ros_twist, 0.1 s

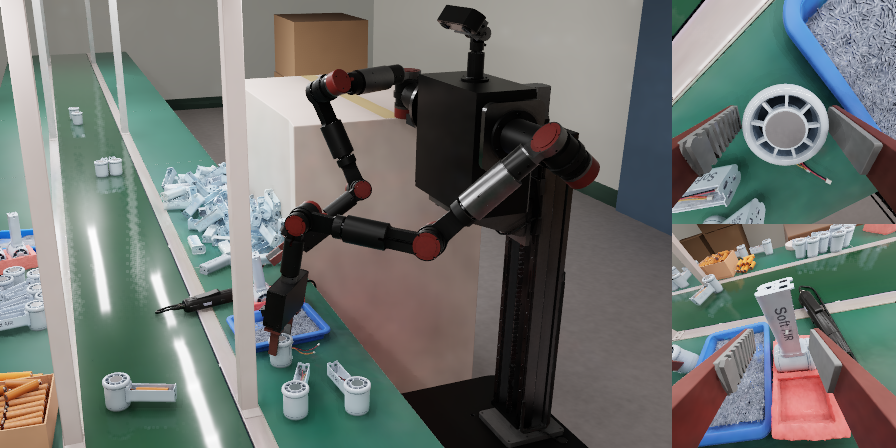R 472 -149 146, 85 4 -53, -7 -98 -17, 45. L 537 125 57, 12 -10 -99, -62 -78 0, 70. Camera 943 1615 903, -32 -88 -34, -94 34 0

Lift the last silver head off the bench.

right_twist: {linear: {x: 0.000, y: 0.000, z: 0.000}, angular: {x: 0.00, y: 0.00, z: 0.00}}
right_gripper: {position: 0.046}
left_twist: {linear: {x: 0.005, y: -0.005, z: -0.020}, angular: {x: 0.00, y: 0.00, z: 0.00}}
left_gripper: {position: 0.070}
